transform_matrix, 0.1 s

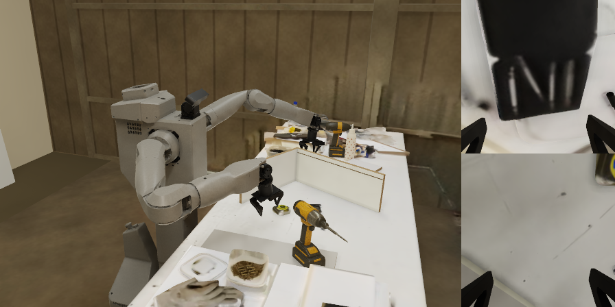R 506 -154 118, 8 29 -95, 63 72 28, 86. L 553 773 47, -8 -9 -99, -66 -74 12, 89. Base. Camera 830 -1654 920, -29 89 -34, 95 31 0
right matrix: -0.770 0.633 0.084 0.506 0.627 0.723 0.290 -0.154 0.123 0.276 -0.953 0.118; gripper: 0.086
left matrix: 0.743 -0.664 -0.081 0.553 -0.669 -0.737 -0.093 0.773 0.002 0.124 -0.992 0.047; gripper: 0.089
base: 0.000 0.000 0.000

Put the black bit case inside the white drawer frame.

right matrix: -0.769 0.634 0.081 0.505 0.626 0.721 0.295 -0.154 0.129 0.278 -0.952 0.118; gripper: 0.087
left matrix: 0.743 -0.664 -0.080 0.553 -0.669 -0.737 -0.092 0.773 0.002 0.121 -0.993 0.046
